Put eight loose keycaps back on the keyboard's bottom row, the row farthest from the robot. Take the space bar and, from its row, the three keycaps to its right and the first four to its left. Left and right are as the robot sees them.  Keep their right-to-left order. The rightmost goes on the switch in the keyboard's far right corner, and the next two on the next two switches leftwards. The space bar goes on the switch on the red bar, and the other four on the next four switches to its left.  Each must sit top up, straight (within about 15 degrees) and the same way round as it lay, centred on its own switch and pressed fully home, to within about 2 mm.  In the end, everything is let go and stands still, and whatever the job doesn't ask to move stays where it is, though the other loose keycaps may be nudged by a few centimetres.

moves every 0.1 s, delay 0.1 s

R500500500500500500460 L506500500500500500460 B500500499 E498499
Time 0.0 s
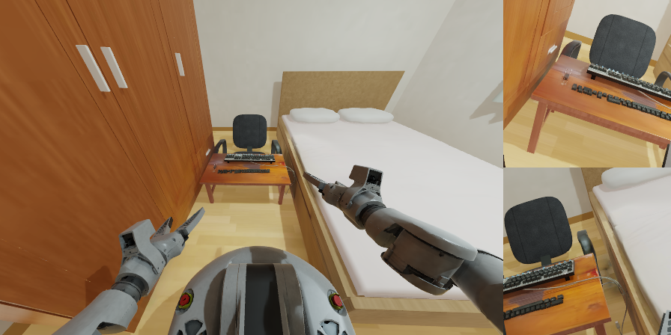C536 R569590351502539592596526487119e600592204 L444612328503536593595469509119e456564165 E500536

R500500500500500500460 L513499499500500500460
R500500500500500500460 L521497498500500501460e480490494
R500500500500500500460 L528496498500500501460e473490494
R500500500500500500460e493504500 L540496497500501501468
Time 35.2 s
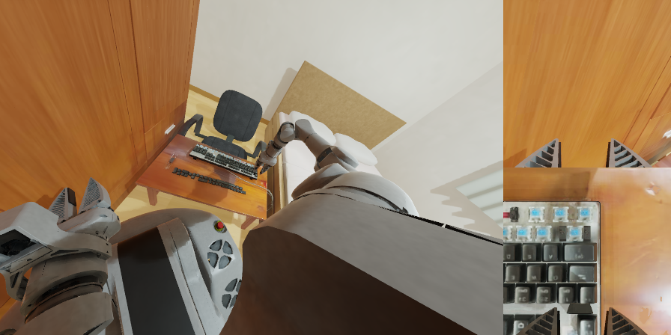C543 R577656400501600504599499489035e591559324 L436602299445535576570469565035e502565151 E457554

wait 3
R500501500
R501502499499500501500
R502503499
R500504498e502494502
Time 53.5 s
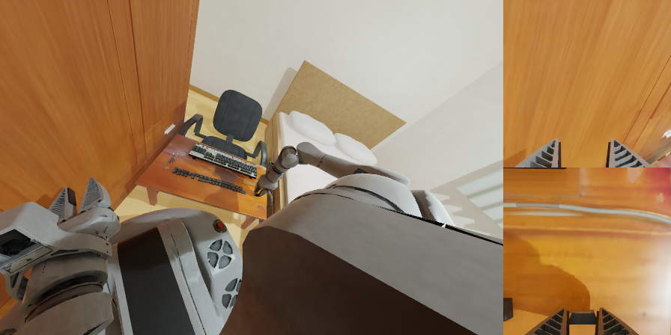C543 R580666365501600503600500492020e614550296 L436602299445535576570469565035e502565151 E457554

R501495499515501499500
R499496499517501499500e516498453
R500496500519501499500e514494452
R500497498520501499500
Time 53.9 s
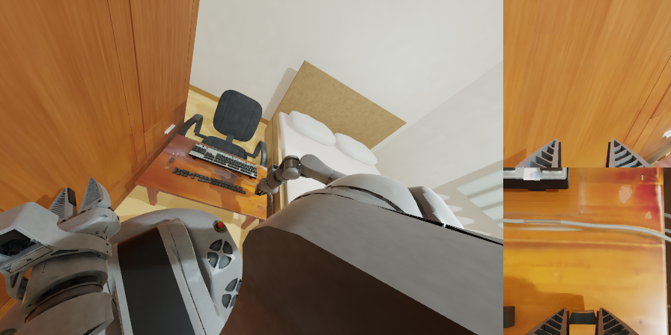C543 R581664366504596528600499492020e619552278 L436602299445535576570469565035e502565151 E457554

R499499496521501499500
R498498498522501499500
R497498500522501500500
R498498502522502500500
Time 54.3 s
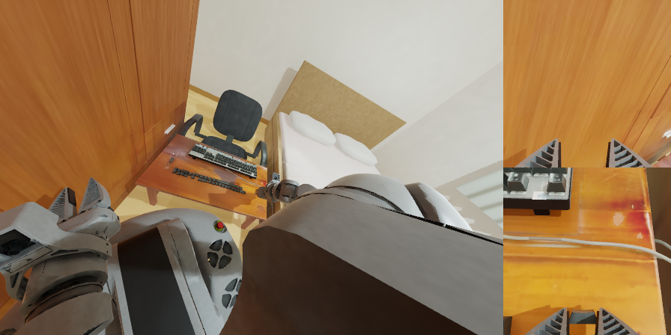C543 R581665365507583555600498492020e619553258 L436602299445535576570469565035e502565151 E457554

R499497503522502500500
R498496506521501500500
R501498506520501500500
R501499506519501500500
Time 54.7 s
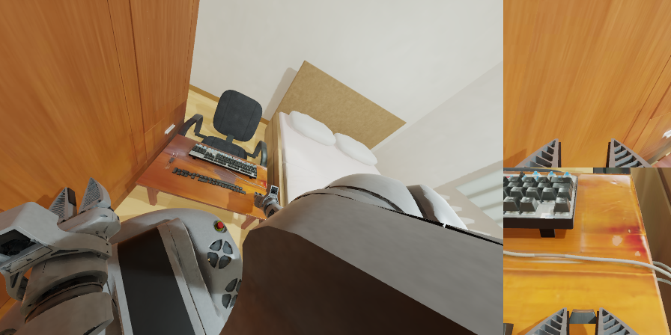C543 R581665365508564576600498491020e614559244 L436602299445535576570469565035e502565151 E457554

R501499505518502499500
R501500505516501500500
R500501505513501500500
R501501504509501500500
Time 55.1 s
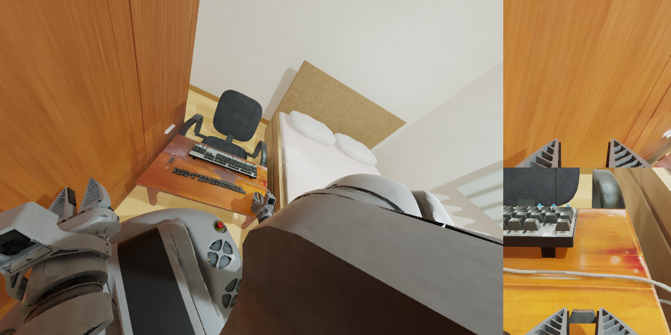C543 R581666366510547588600498490020e605568238 L436602299445535576570469565035e502565151 E457554

R499501504507501501500
R499500503504500501500
R499499502
R498498502
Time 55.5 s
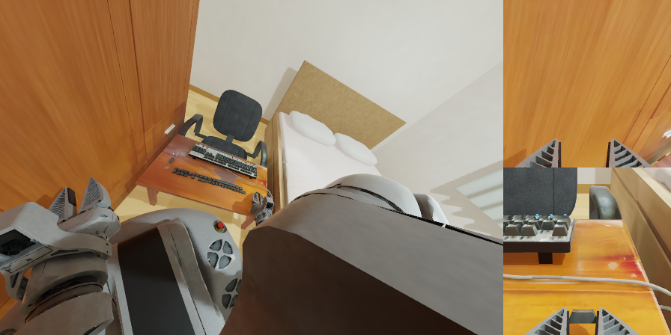C543 R581667366510542590599499489020e601572236 L436602299445535576570469565035e502565151 E457554

R499498502
R499498502
R499498501
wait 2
R500501501502500500500
R500502501
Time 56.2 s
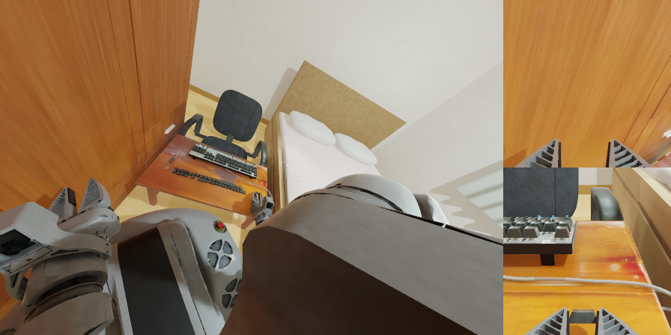C543 R581666367510541591599499490020e601573236 L436602299445535576570469565035e502565151 E457554

R500505499502500499500
R498505499502500499500
R499506499502500500500
R498503500
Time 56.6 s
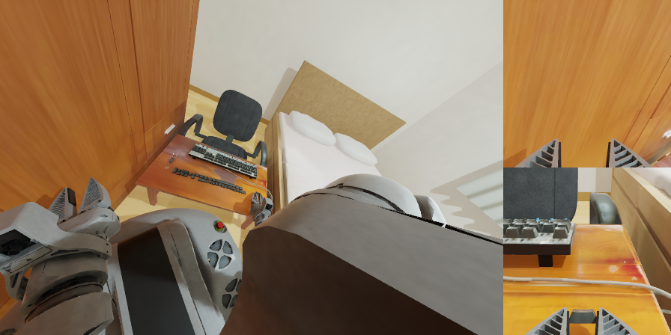C543 R581668367510538592599498490020e598575236 L436602299445535576570469565035e502565151 E457554

R499503499501500500500
R498504499
R498505499
R498503499
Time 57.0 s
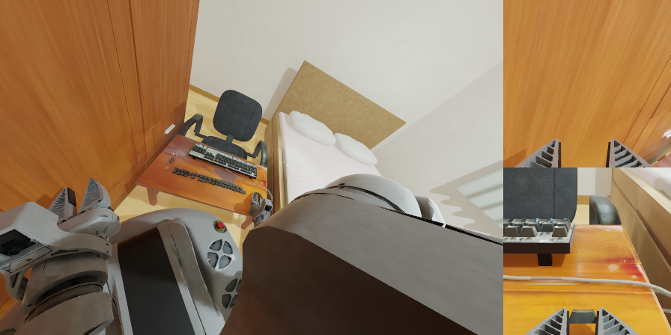C543 R582669367510537592599498489020e597577236 L436602299445535576570469565035e502565151 E457554

R498502499
R498502499
R498502499
R498502498
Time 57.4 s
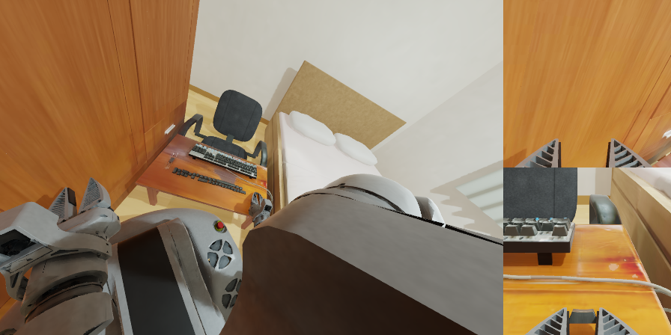C543 R581669367510537592599499489020e597577236 L436602299445535576570469565035e502565151 E457554

hold
hold
R500501500501500500514
R500501500501500500514
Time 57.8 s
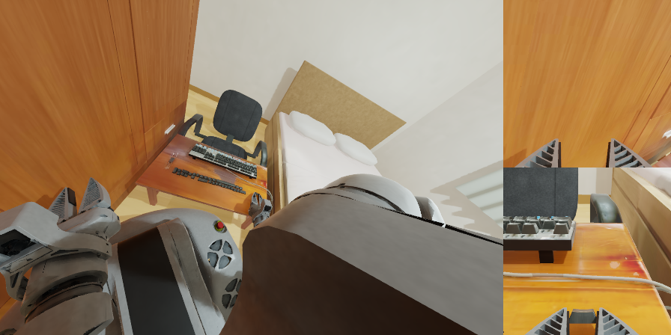C543 R581669367510536593599499490025e596577236 L436602299445535576570469565035e502565151 E457554

R500500500500500500510
hold
hold
R503502499
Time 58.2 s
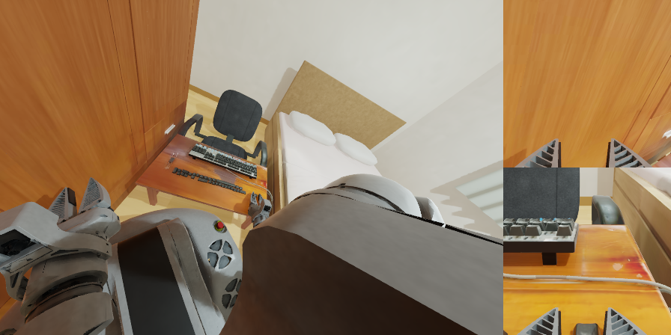C543 R580669367510536593599499490033e596578236 L436602299445535576570469565035e502565151 E457554

R502501499
hold
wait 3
R500497497
R500494494
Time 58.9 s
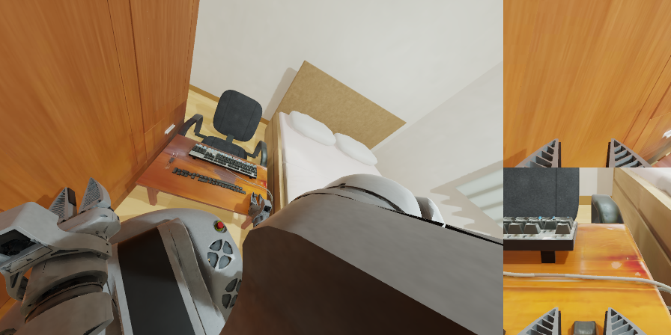C543 R581669367510536593599499490033e596577236 L436602299445535576570469565035e502565151 E457554

R499491490
R499488487
R500491491500500500495
R500495496500500500495
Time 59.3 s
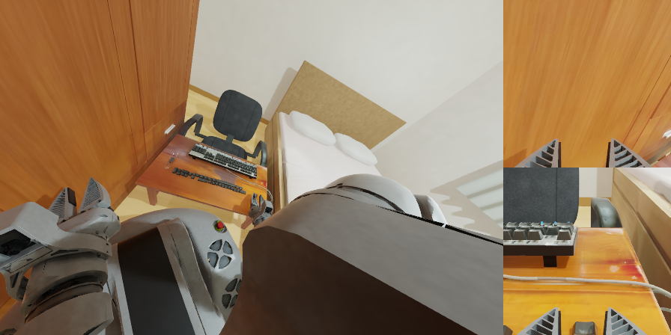C543 R580666363510537593599499490032e599573234 L436602299445535576570469565035e502565151 E457554

R500496500497496497495
R500496500494492494500
R501495500491487490500
R500496499488483488500
